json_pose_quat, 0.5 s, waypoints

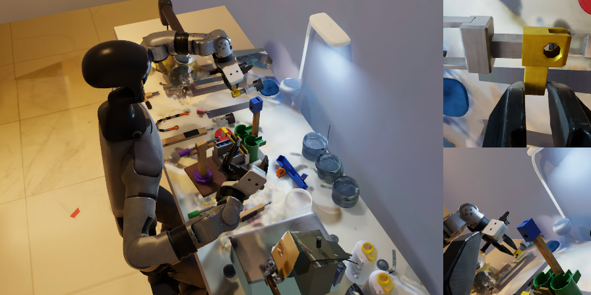R 243 -172 274, 64 74 21, 71 -46 -54, 72. L 340 197 146, 21 -11 -97, -98 1 -21, 13. Camera -43 -771 1028, 22 63 -75, 94 -33 0
{"right": {"position": [0.243, -0.172, 0.274], "rotation": [0.513, -0.623, -0.086, -0.584], "gripper": 0.072}, "left": {"position": [0.340, 0.197, 0.146], "rotation": [0.037, -0.694, 0.709, -0.115], "gripper": 0.013}}

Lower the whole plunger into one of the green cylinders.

{"right": {"position": [0.215, -0.093, 0.305], "rotation": [0.645, -0.381, -0.047, -0.661], "gripper": 0.067}, "left": {"position": [0.354, 0.076, 0.275], "rotation": [-0.001, -0.504, 0.792, -0.345], "gripper": 0.000}}
